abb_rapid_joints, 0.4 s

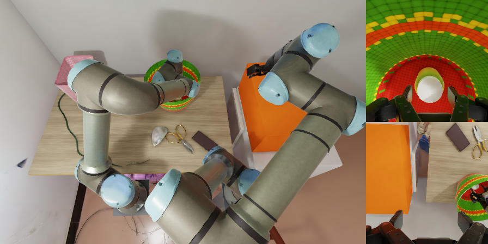R joints 46 -128 112 -95 -70 -41, 370 -310 516, 47 2 -88, -2 100 1, 88. L joints 56 -59 98 -130 -90 -63, 592 27 117, 0 0 -100, -50 86 0, 61. Camera -130 3 1082, 48 -1 -88, -4 -100 -1
T_ROB_R: MoveAbsJ [45.8,-127.6,111.5,-94.8,-70.3,-41.1], vmax, fine, tool0;
T_ROB_R: g_MoveTo 87.6;
T_ROB_L: MoveAbsJ [56.2,-58.6,98.3,-130.3,-90.2,-63.2], vmax, fine, tool0;
T_ROB_L: g_MoveTo 61.2;

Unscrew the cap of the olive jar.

T_ROB_L: MoveAbsJ [56.2,-57.7,98.8,-131.6,-90.2,-63.3], vmax, fine, tool0;
T_ROB_L: g_MoveTo 53.8;
